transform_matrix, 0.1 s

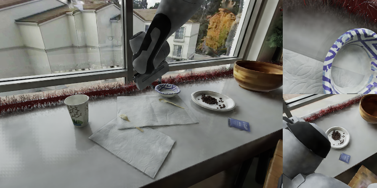R 633 -160 83, -13 -41 -90, -24 -87 43, 32. Camera 169 423 405, 62 -63 -46, -70 -71 2
matrix: 0.963 -0.235 -0.135 0.633 -0.270 -0.870 -0.412 -0.160 -0.020 0.433 -0.901 0.083; gripper: 0.032

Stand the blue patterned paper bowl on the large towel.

matrix: 0.965 -0.238 -0.112 0.638 -0.263 -0.882 -0.391 -0.169 -0.006 0.407 -0.913 0.060; gripper: 0.033
